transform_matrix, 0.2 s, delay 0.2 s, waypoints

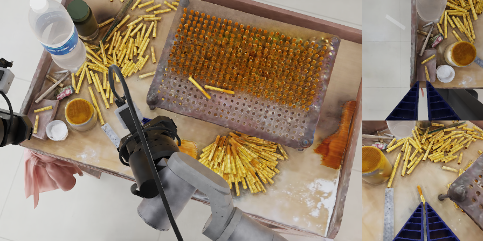R 343 152 29, 45 52 -73, 81 -58 8, 6. L 239 367 97, 37 5 -93, 14 -99 0, 15. Camera 186 -11 996, 19 8 -98, 39 -92 0
right matrix: 0.375 0.813 0.445 0.343 0.628 -0.576 0.524 0.152 0.682 0.083 -0.726 0.029; gripper: 0.006
left matrix: 0.918 0.139 0.372 0.239 0.130 -0.990 0.049 0.367 0.375 0.003 -0.927 0.097; gripper: 0.015

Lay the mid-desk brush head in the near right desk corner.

right matrix: 0.359 0.814 0.457 0.344 0.616 -0.574 0.539 0.155 0.701 0.088 -0.708 0.039; gripper: 0.000
left matrix: 0.918 0.140 0.371 0.239 0.131 -0.990 0.050 0.366 0.375 0.003 -0.927 0.097; gripper: 0.014
